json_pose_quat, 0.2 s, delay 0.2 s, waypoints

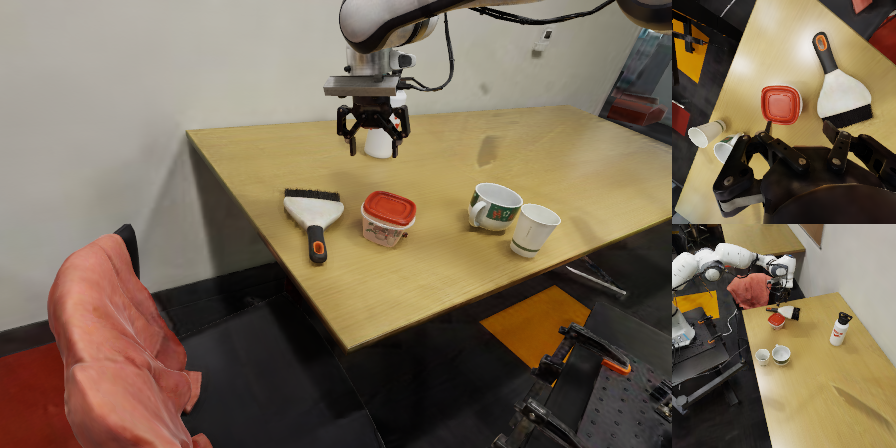R 681 -168 184, -25 -9 -96, 91 31 -27, 87. Camera 257 552 544, 47 -69 -55, -75 -64 16
{"arm": {"position": [0.681, -0.168, 0.184], "rotation": [0.079, -0.579, -0.804, 0.110], "gripper": 0.087}}

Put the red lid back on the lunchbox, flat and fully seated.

{"arm": {"position": [0.679, -0.169, 0.181], "rotation": [0.081, -0.575, -0.806, 0.114]}}
